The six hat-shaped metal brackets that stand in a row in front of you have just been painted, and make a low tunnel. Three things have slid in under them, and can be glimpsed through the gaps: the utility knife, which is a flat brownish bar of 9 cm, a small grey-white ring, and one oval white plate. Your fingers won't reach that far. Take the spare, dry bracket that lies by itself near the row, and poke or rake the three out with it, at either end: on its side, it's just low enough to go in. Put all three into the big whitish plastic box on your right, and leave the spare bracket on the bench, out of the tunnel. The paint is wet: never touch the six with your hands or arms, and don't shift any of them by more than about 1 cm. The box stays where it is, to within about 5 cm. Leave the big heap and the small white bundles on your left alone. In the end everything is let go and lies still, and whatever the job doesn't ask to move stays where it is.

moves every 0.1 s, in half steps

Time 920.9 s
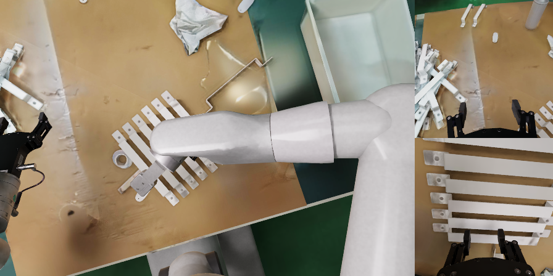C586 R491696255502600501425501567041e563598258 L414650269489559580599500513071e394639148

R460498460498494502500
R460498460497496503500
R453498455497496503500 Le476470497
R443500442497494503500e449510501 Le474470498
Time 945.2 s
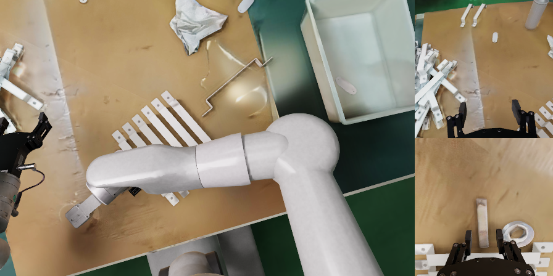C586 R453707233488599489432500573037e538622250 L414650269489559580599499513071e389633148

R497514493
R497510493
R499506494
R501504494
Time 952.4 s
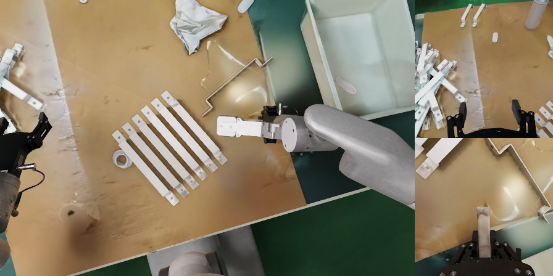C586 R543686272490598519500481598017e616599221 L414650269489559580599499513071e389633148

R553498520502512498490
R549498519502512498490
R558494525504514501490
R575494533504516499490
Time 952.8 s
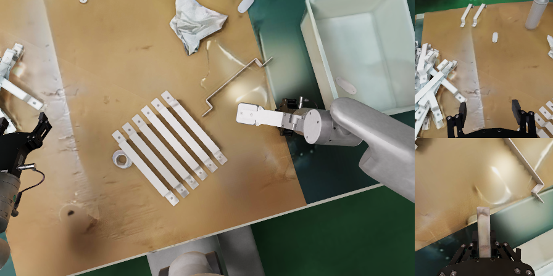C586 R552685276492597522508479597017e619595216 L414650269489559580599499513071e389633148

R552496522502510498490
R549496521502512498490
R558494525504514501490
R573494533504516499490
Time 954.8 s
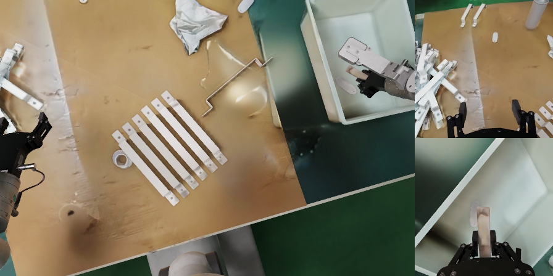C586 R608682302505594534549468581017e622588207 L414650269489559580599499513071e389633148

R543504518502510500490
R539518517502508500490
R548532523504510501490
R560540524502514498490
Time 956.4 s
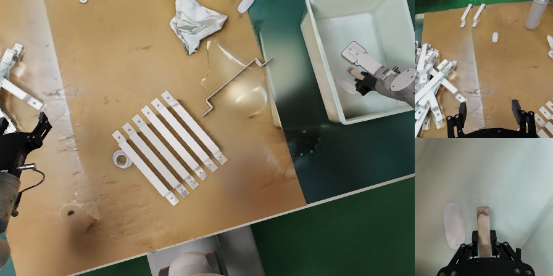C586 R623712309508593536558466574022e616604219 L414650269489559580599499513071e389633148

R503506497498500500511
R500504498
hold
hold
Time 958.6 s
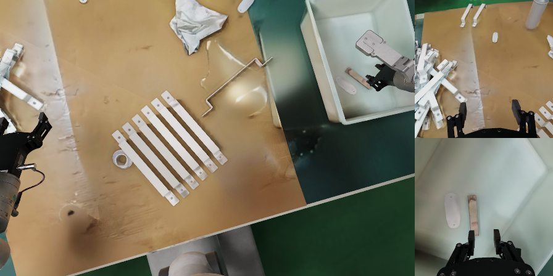C586 R622693307508593535558467575034e620594213 L414650269489559580599499513071e389633148

R473398494500494498540
R451430489500488500530
R440462485500486500512
R432482475496486499500
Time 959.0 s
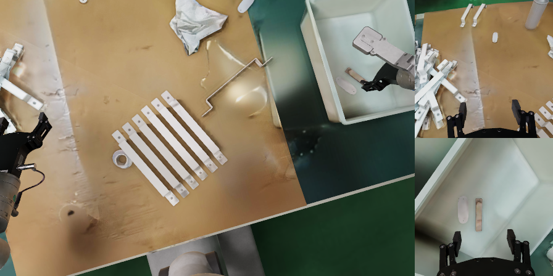C586 R612681304506594534551468579069e622589208 L414650269489559580599499513071e389633148

R460488487498492500500
R459496489498490500500
R445500482497488497500
R428500476496484499500
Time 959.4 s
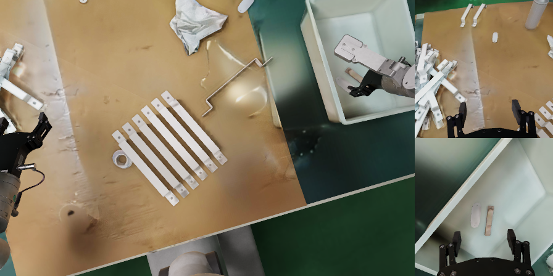C586 R602680301505594533545469584070e622588208 L414650269489559580599499513071e389633148

R452500485498490500500
R454502486498490500500
R440502483498488500500
R423504479496484501500
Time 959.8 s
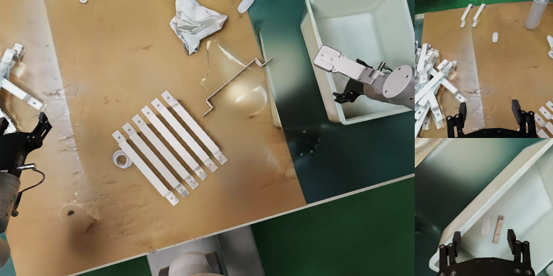C586 R592680297503595531538470588070e622589208 L414650269489559580599499513071e389633148

R452502487498490500500
R452504487498490500500
R440504483496486499500
R421506476496484501500
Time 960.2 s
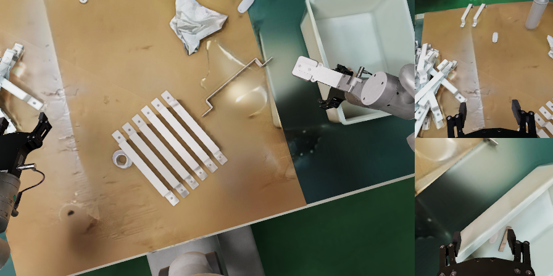C586 R583680294501596529532472591070e621590210 L414650269489559580599499513071e389633148

R450504487498490502500
R450504487498490500500
R440506483498486500500
R419508476496482501500
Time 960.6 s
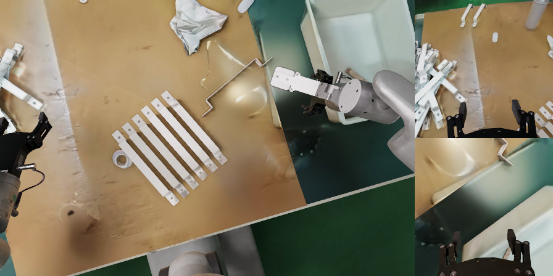C586 R572681290499596527524474593070e620593213 L414650269489559580599499513071e389633148

R452506485496490499500
R448508484496490501500
R439510480496488499500
R422512472496484501500
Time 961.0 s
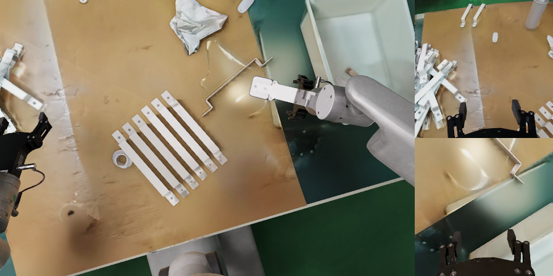C586 R559682286498597524516476596070e618598218 L414650269489559580599499513071e389633148

R449508482498488502500e488530516
R452508483498488500500e486532517
R441518472494488499500
R421518468494484501500
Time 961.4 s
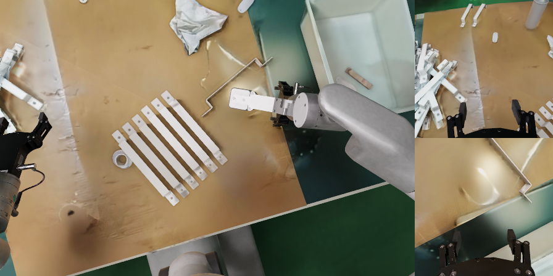C586 R549684283497597522508478597070e614603222 L414650269489559580599499513071e389633148

R448508484496490501500
R448506484496490501500
R441508481496488499500
R424512473496484501500
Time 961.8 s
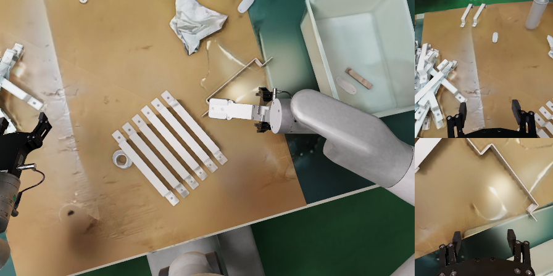C586 R538685279495598519500481598070e610607228 L414650269489559580599499513071e389633148

R448506484498488502500
R450506485498488500500
R439508480498486500500
R424510473496484499500
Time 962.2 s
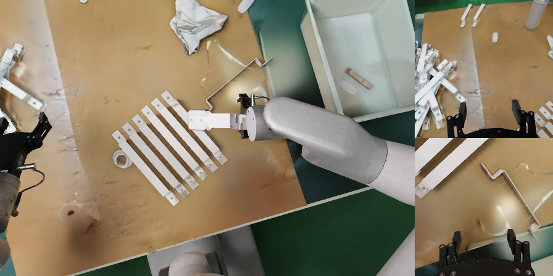C586 R527687275494598517492483598070e604611234 L414650269489559580599499513071e389633148

R452506485496490499500
R450506485496490499500
R440510483496488499500
R424510475496484501500
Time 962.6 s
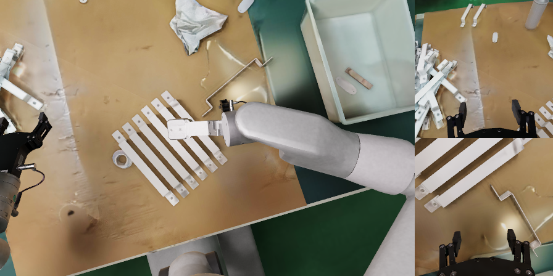C586 R516688271494599514484486598070e596613240 L414650269489559580599499513071e389633148

R452506485498490500500
R452506483498488500500
R441510481498486500500e451496534
R426510473496484499500e438496539
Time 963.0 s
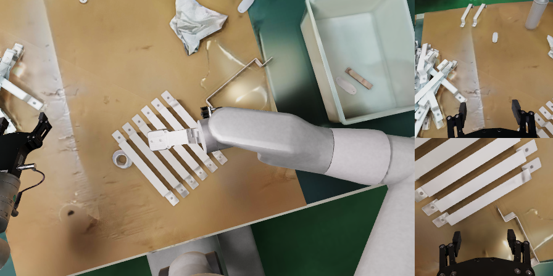C586 R505690267493599511476488596070e588614245 L414650269489559580599499513071e389633148

R453502490498490498500
R452504487498490500500
R441510481498486500500
R426512471496484499500
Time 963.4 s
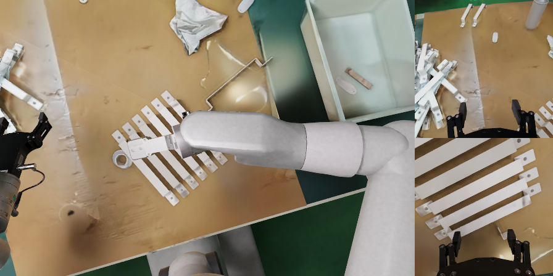C586 R495691264493599508469490594070e578615250 L414650269489559580599499513071e389633148

R451506483498490500500
R452506485498488500500e452488520
R441510481496486499500e440486521
R427506480498484500500
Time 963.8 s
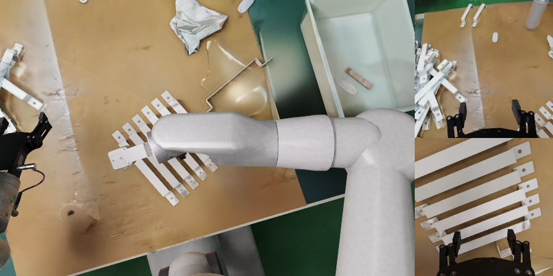C586 R486692261493600505462492592070e569614253 L414650269489559580599499513071e389633148

R452504485498490500500
R453506481498488498500
R441510479497486497500
R426510473496482499500
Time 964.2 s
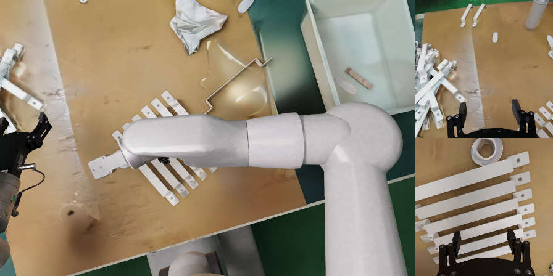C586 R473693257493600503453495588070e556614255 L414650269489559580599499513071e389633148

R452506483498490500500
R453506481498490500500
R441510479496486499500e436484502
R428510472496484499500e420482499
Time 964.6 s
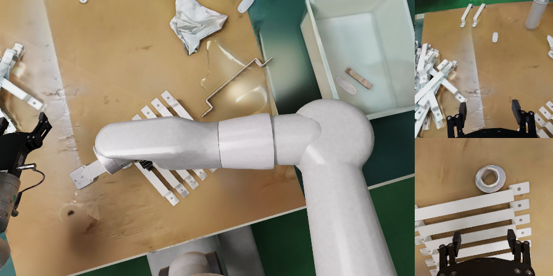C586 R462695253493600499447498585070e545613255 L414650269489559580599499513071e389633148

R455504490502490498500
R454510484500490500500
R443518479496486499500
R436520474496484499500
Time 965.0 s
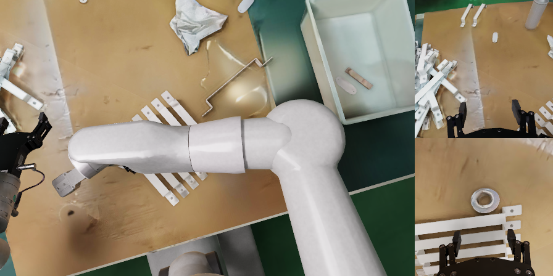C586 R452697250494600497440498580070e534612253 L414650269489559580599499513071e389633148

R455514480498490500500
R476526487
R490536492e478506489
R494538490498496498500e480506489
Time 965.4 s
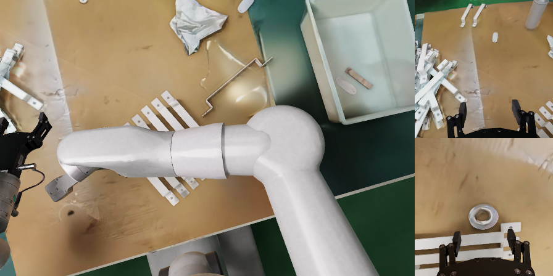C586 R447701248494600496438499579070e528613251 L414650269489559580599499513071e389633148

R495528497
R493522496
R495520495
R495518495
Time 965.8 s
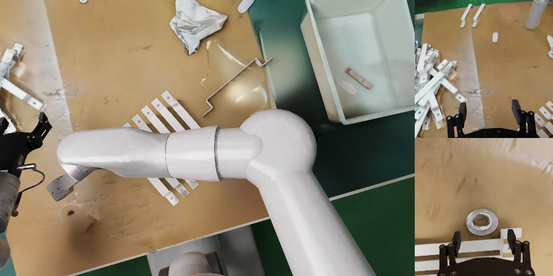C586 R446705248494600496437500578070e526615249 L414650269489559580599499513071e389633148

R497518495
R497518495
R497516495
R497512495
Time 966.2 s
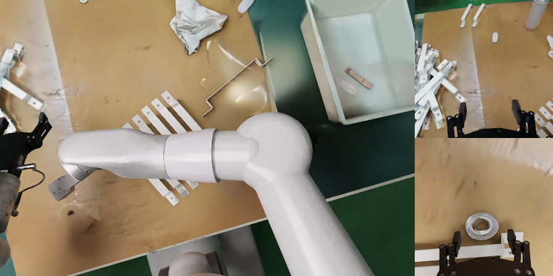C586 R445708248495600496437500578070e525616248 L414650269489559580599499513071e389633148

R497508495
R499506496
R499504496
R498504498
R498504498
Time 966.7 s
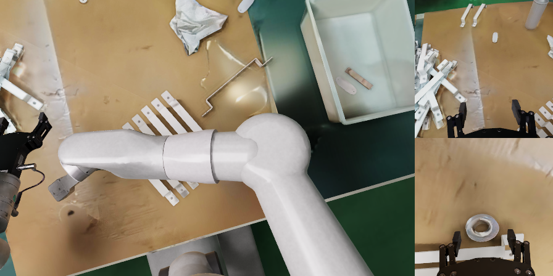C586 R445708247495600496437500578070e524617248 L414650269489559580599499513071e389633148

hold
hold
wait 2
R500520498492498508500
R501538496486498515500
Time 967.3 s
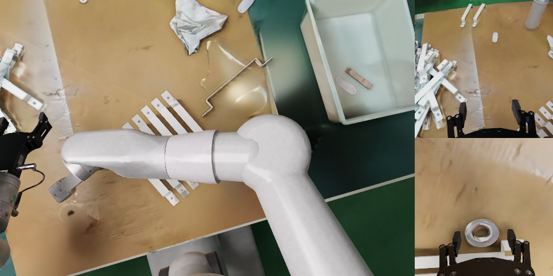C586 R444711247490599493435499576070e525618248 L414650269489559580599499513071e389633148

R508542500490502508500
R506534499
R500518498500500502460
R500506498500500500460
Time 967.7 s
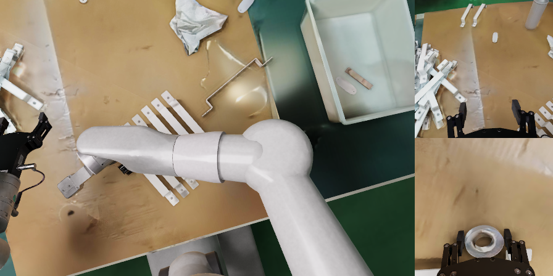C586 R445716247488599490436499576059e527622247 L414650269489559580599499513071e389633148

R502500500498500500460
R502500500500500500460
R502500500500502500460
R503500503500502500460
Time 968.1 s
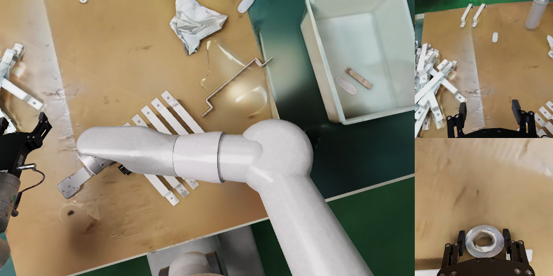C586 R445716246488599490435499576056e528622247 L414650269489559580599499513071e389633148

R490490492
R474478480
R469448475
R475426482
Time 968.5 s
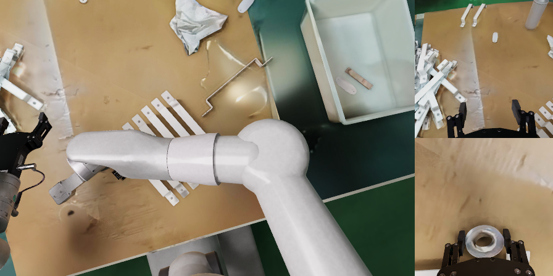C586 R442711243488599490436501577056e526621247 L414650269489559580599499513071e389633148

R484448497
R493480505e500500500
Re503508497
hold
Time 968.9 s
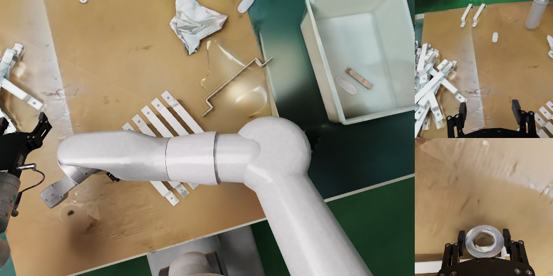C586 R440706243488599490436499576056e526619248 L414650269489559580599499513071e389633148

hold
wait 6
R521472509
R541442519500504500490
R555450537504510501490
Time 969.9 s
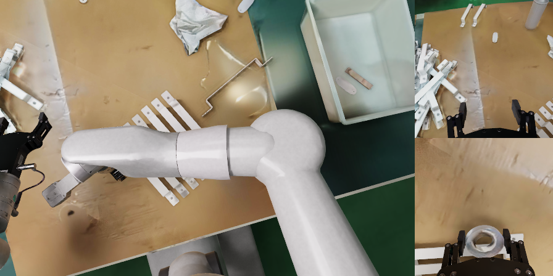C586 R446700244487599490437500578056e532616251 L414650269489559580599499513071e389633148

R563474541506514501490
R567488538504514501490
R546492525502510502490
R545492526503510503490
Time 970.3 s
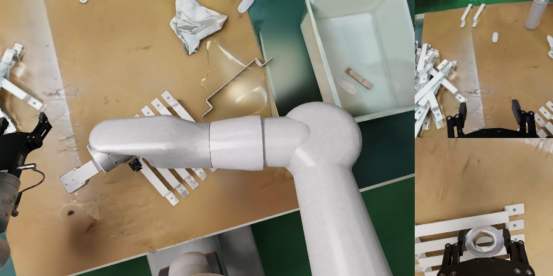C586 R456697250486599494444497583056e543615254 L414650269489559580599499513071e389633148

R556492527503512503490
R568494534504516501490
R546496523502512500490
R544496522502510500490
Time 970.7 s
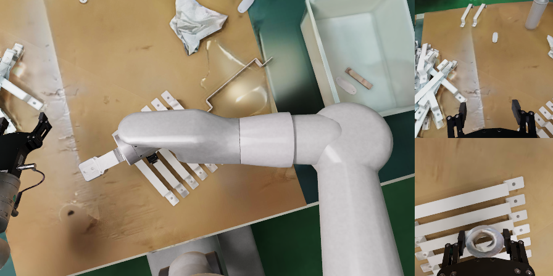C586 R466695256485599498451494587056e555615255 L414650269489559580599499513071e389633148

R556494527503512503490
R568494536503516503490
R548496523502512500490
R546496523502510500490
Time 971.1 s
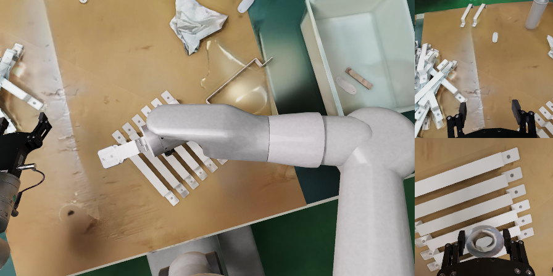C586 R477694262483599502459491591056e567614253 L414650269489559580599499513071e389633148

R556492525503512503490
R568492534504516501490
R547496521502512500490
R544496522504510501490
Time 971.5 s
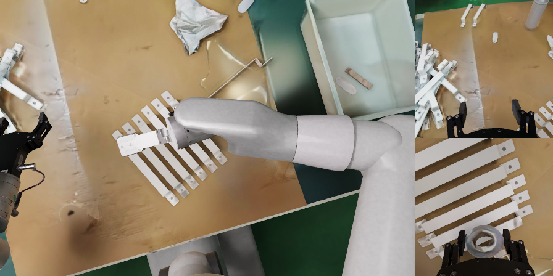C586 R488692267482598506467489594056e577613251 L414650269489559580599499513071e389633148

R556494527503512503490
R570494534503516503490
R548496523502512500490
R547496521502510500490
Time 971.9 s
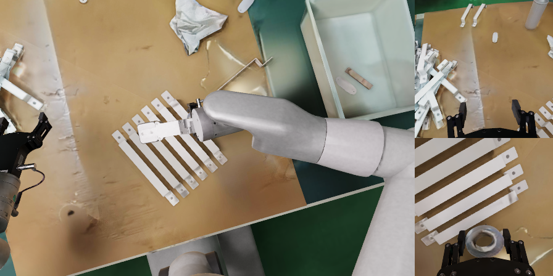C586 R498691272482598509475486596056e586612247 L414650269489559580599499513071e389633148

R554492526503512503490
R568494534504516501490
R547496521502510500490
R545496520503510503490
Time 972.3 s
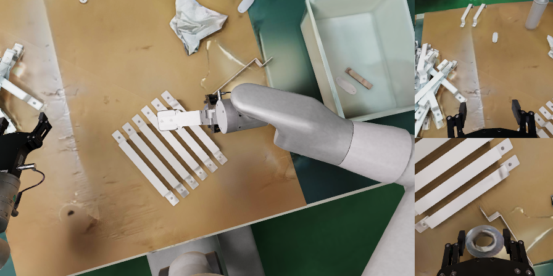C586 R508690277482598513483484597056e594610243 L414650269489559580599499513071e389633148

R554494526503512503490
R571494532504516501490
R546494523502510500490
R547496521502510500490
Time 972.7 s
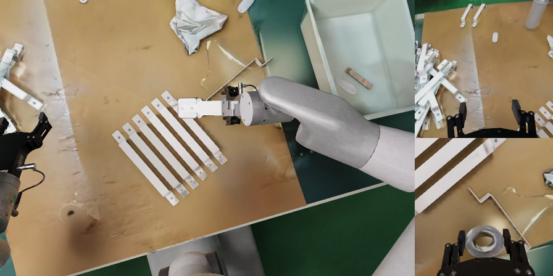C586 R519688283482597517492481598056e602607237 L414650269489559580599499513071e389633148

R556494527503514503490
R570492534506516501490
R547496521502510500490
R544496522502510500490
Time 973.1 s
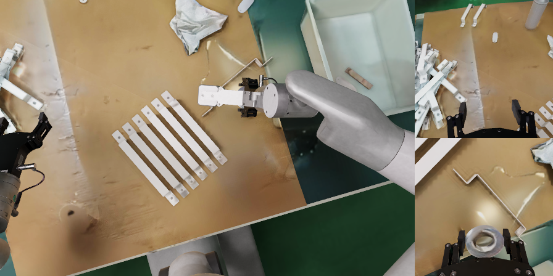C586 R530687288483596521501479598056e607605232 L414650269489559580599499513071e389633148

R555494529503514503490
R570492534503516503490
R551496521502510500490
R548496523504512501490
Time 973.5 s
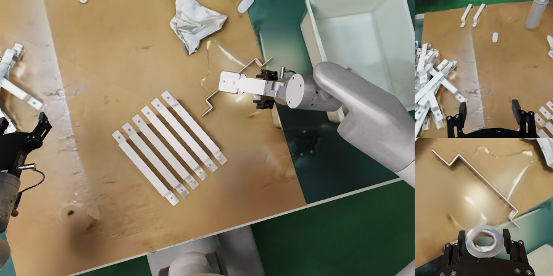C586 R540685293483595525510476597056e611602227 L414650269489559580599499513071e389633148

R555494529504514501490
R572494534504516501490
R546496523504510501490
R548496523504510501490
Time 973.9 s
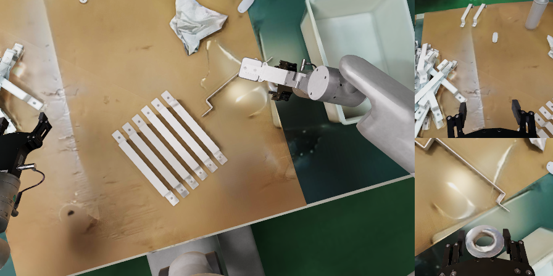C586 R551684299485594529518474595056e614600224 L414650269489559580599499513071e389633148

R556496527503512503490
R572494536504516501490
R548498523502512500490
R546498523502512500490
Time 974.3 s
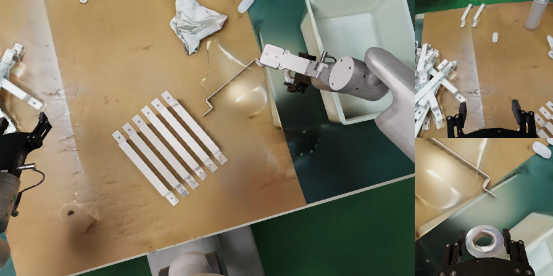C586 R562683304486594532527472592056e616598221 L414650269489559580599499513071e389633148

R557498529503512503490
R570496536505516503490
R548498523504510501490
R547498521502510500490
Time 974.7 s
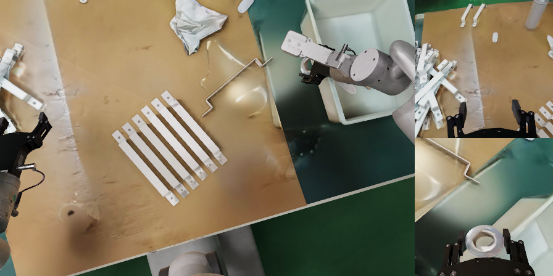C586 R571682309488593535534470589056e617597219 L414650269489559580599499513071e389633148

R557498527504512501490
R570498534504516501490
R546500523502510500490
R544500522503510503490
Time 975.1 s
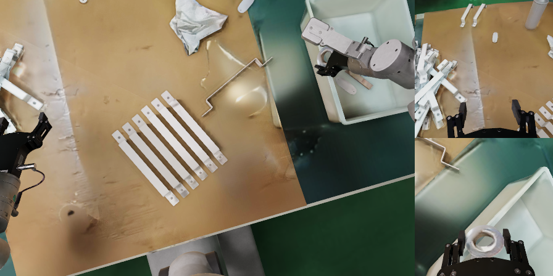C586 R583682315490592539542469585056e618596218 L414650269489559580599499513071e389633148

R555500529503512503490
R572502534504516501490
R544502522504510501490
R538510523503510503490e495518503
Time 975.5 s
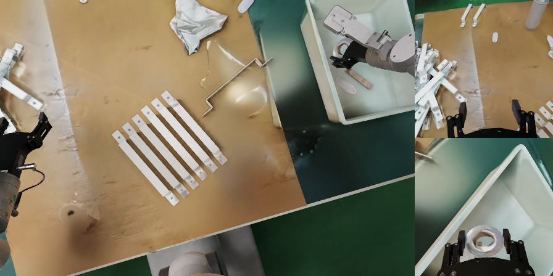C586 R593682320493591542549467581056e617596218 L414650269489559580599499513071e389633148

R549520527503512503490e492524508
R562536524502514502490
R536526514500508500490
R520538513500504500490
